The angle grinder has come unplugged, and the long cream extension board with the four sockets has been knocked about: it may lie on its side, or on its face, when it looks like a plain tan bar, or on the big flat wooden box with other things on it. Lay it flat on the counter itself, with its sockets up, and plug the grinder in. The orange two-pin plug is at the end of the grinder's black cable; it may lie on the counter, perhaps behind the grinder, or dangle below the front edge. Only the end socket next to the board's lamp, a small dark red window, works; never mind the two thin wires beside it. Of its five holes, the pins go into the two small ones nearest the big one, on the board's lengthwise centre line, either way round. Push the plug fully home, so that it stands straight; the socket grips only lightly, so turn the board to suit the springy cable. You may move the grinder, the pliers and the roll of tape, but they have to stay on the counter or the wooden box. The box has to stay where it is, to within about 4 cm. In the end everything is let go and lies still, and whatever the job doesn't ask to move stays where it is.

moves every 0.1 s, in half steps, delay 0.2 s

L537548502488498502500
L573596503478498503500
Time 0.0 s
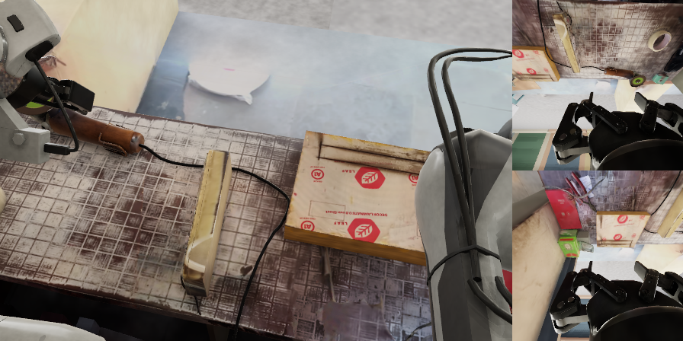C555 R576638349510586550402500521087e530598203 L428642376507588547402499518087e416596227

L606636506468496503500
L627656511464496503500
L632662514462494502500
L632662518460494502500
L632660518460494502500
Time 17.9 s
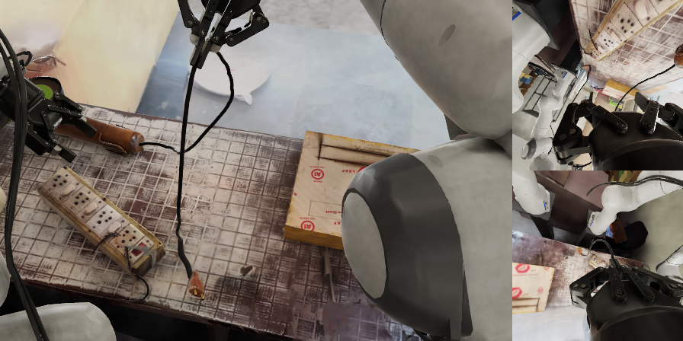C555 R480619375456578456411455510006e541575292 L423692393575556466515536592088e412584329

R520470614501532520494
R522470616501532520494
R510468579501520518494
R499466545500510514494
R488464516502502512494
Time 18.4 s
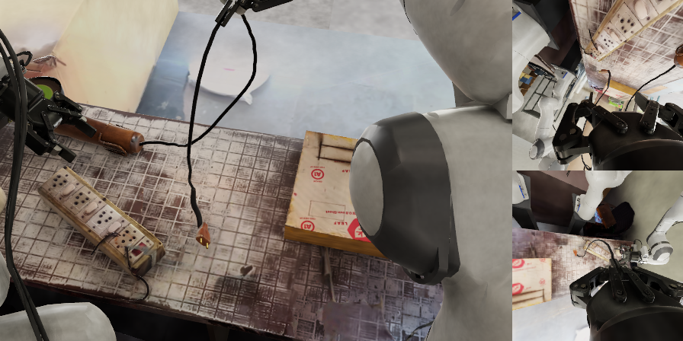C555 R487620397442575468419449528006e544580302 L423692393575556466515536592088e412584329

R482462501502500510494
R483462495502500510494
R483464493502500510494
R487472492501498506494
R493482491
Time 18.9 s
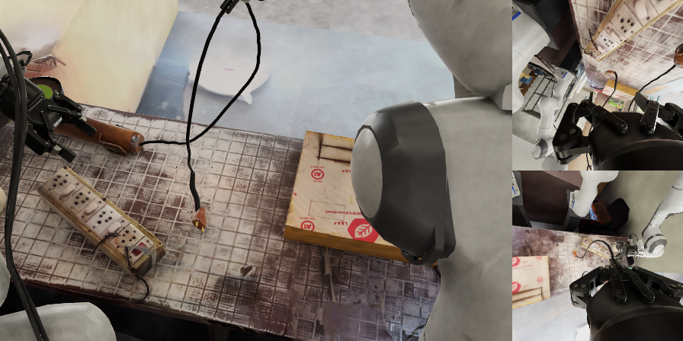C555 R487618402439573470421447531006e545582306 L423692393575556466515536592088e412584329

R498490490
R505494491
R507498491
R507498493
R503500493
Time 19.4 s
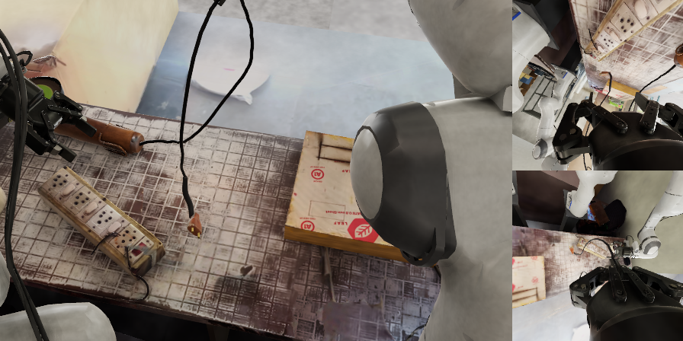C555 R485616402437572470422445530006e545582306 L423692393575556466515536592088e412584329

R501500494
hold
hold
hold
hold
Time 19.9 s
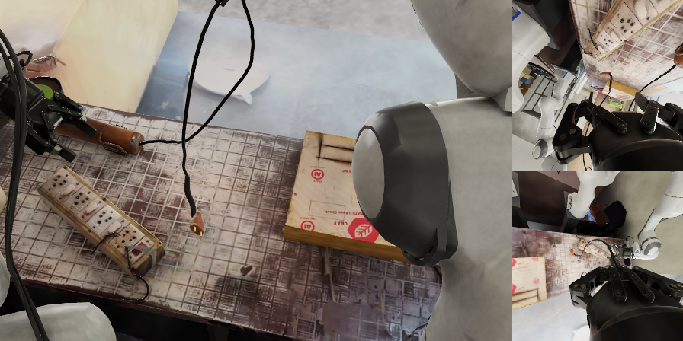C555 R486615401437572470422445531006e545582305 L423692393575556466515536592088e412584329

hold
hold
hold
hold
hold
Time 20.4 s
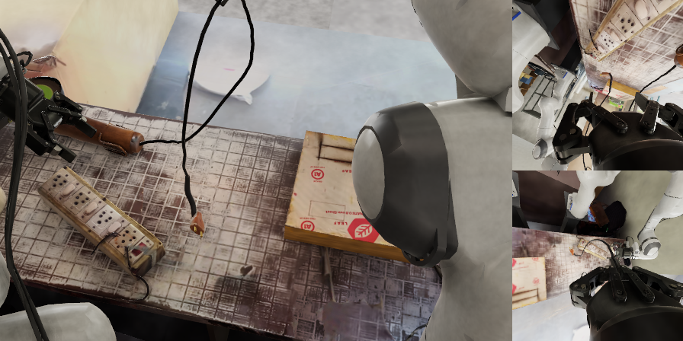C555 R486615401437572470422445531006e545581305 L423692393575556466515536592088e412584329

hold
hold
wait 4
R499512533505508505494
R497522561507514509494
R493532588508520513494
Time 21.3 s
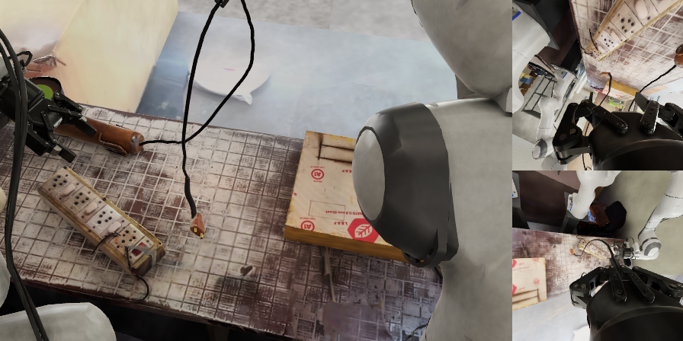C555 R486615400437572470422445531006e545581305 L423692393575556466515536592088e412583329

R491536602508522515494
R494542604508522515494
R497544602508520513494
R509550584505514509494
R519554568503510508494
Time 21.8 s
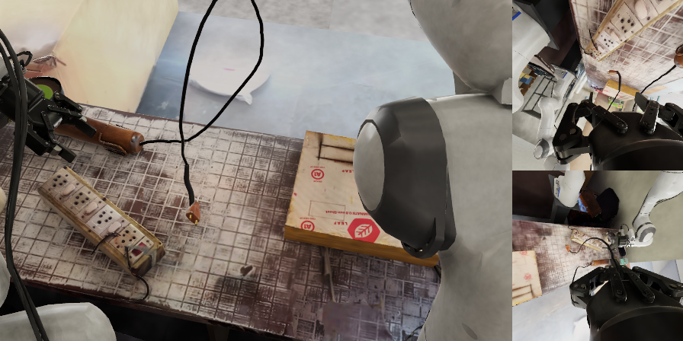C555 R486620413431569481429440537006e546583308 L423692393575556466515536592088e412583329

R540564538500502502494
R559572515498494498494
R576582492493488493494
R589590472490482487494
R595594457487478484494
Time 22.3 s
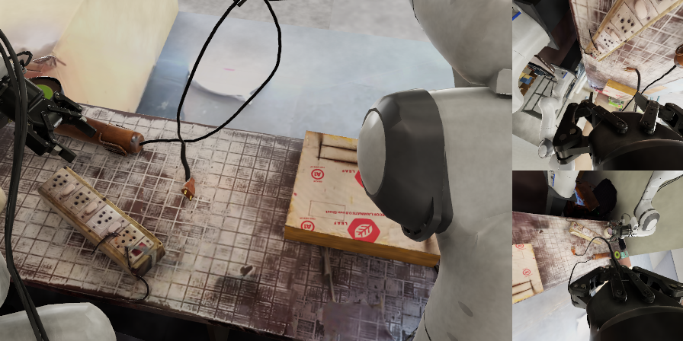C555 R493631420429568483432439541006e548586312 L423692393575556466515536592088e412583329

R596594453487476484494
R596594451485474482494
R596594451485474482494
R596594451485474484494
R596594451485476484494
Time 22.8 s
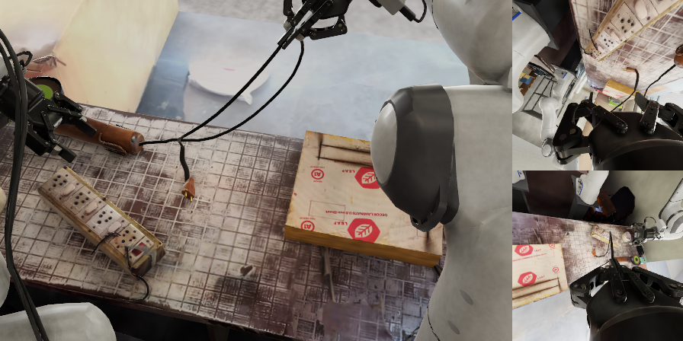C555 R511647412438573470422450538006e551588314 L423692393575556466515536592088e412583329

R596594451485476484494
R595594449485476484494
R589596448485476484494
R583596449486478486494
R577600448488480488494
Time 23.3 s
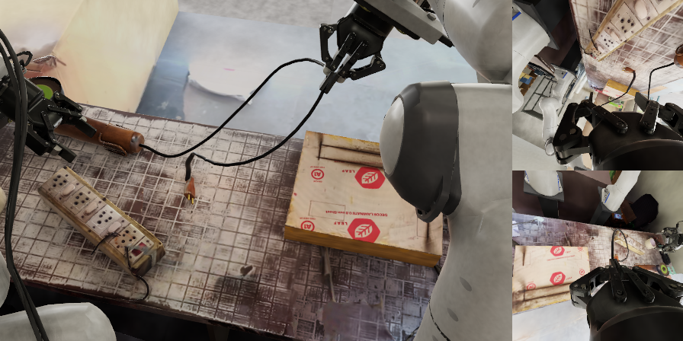C555 R529663402451575457413461532006e554590316 L423692393575556466515536592088e412583329

R572602444490482487494
R566610443494484489494
R562620444498488488494
R552626441500490490494
R543626439502492490494
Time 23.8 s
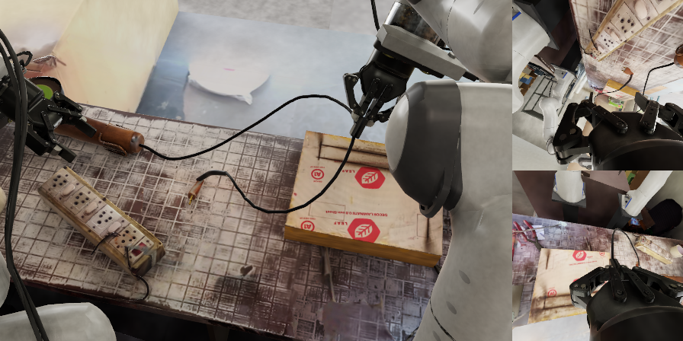C555 R543681391461575446408470526006e556591317 L423692393575556466515536592088e412583329

R537624436505494491494
R534620434507496491494
R533610436507496491494
R531600439507496491494
R527582449507494493494
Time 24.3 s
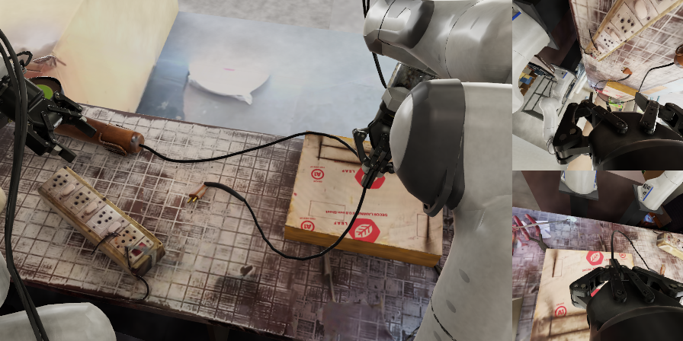C555 R550705379464576445407475525006e557591316 L423692393575556466515536592088e412583329

R524570458507494493494
R518542475507494495494
R515522490507494495494
R512508500505494495534
R511500504505494495534
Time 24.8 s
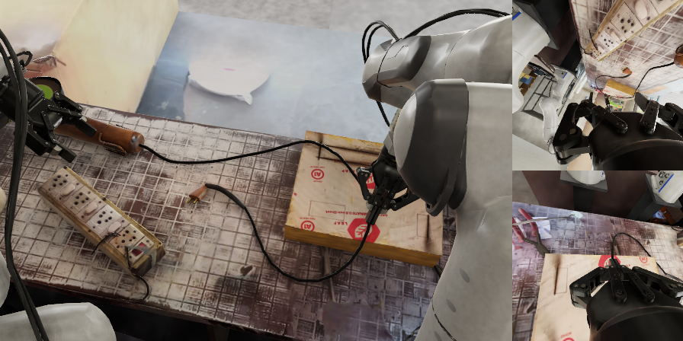C555 R554719370466577446406477526006e557590316 L423692393575556466515536592088e412583329

R509500505506494497533
R509502505506494497523
R507504503504494497514
R505504503502496498505
R500504502
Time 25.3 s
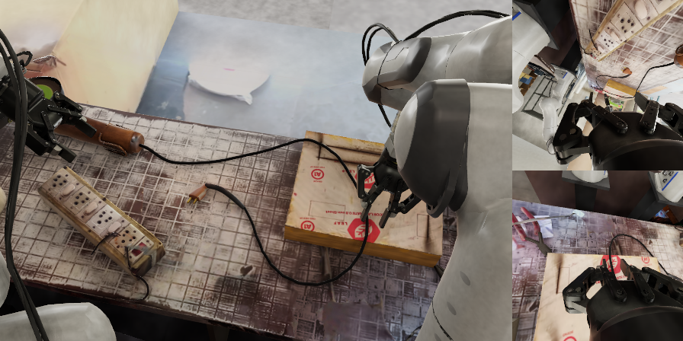C555 R555719370468578447406477524037e557590315 L423692393575556466515536592088e412583329

R498502502
R496502503
R496502503
R496502503
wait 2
R506466511
